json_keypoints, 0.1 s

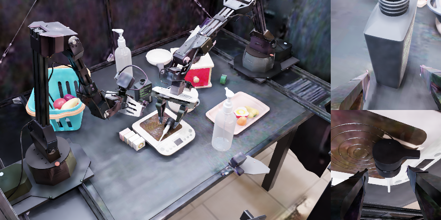R -82 92 62, -18 35 -92, -88 -48 -1, 41. L 101 93 37, 33 -84 -43, -93 -36 -1, 57. Camera -663 551 786, 59 -45 -67, -61 -79 0
{"right": {"points": [-60.3, 49.4, 171.8, -55.0, 106.3, 61.9, -108.9, 76.9, 61.2]}, "left": {"points": [61.3, 193.8, 88.3, 64.5, 78.7, 36.9, 136.5, 106.3, 37.6]}}

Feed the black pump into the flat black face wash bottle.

{"right": {"points": [-58.6, 46.6, 166.2, -53.0, 102.4, 55.8, -106.7, 73.3, 55.3]}, "left": {"points": [67.4, 187.1, 86.7, 71.5, 71.4, 36.3, 144.2, 100.4, 36.4]}}
